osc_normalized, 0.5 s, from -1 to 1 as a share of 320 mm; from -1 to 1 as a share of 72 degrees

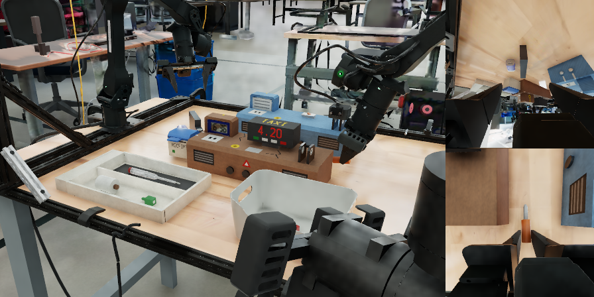R 49 -193 42, -1 34 -94, 100 0 -1, 15. L 160 298 124, -46 -45 -77, 69 -72 0, 79. Camera -844 -372 426, 81 45 -38, 49 -87 -1

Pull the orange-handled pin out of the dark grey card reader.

[0.004, -0.003, -0.060, 0.007, -0.002, -0.005, 1.00, 0.000, 0.000, 0.000, 0.000, 0.000, 0.000, -1.00]
